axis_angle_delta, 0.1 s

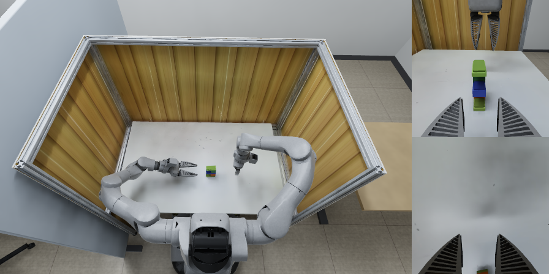R 442 -189 118, 0 0 -100, -99 13 0, 58. L 443 81 96, 6 -92 -38, -100 -6 0, 56. Camera -135 21 1416, 53 -1 -85, 1 -100 1

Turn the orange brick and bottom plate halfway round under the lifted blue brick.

right position: 0.0 0.0 0.0; gripper: 5.8
left position: 0.1 0.3 0.3; rotation: -0.48 -0.83 0.30 0.2; gripper: 5.8
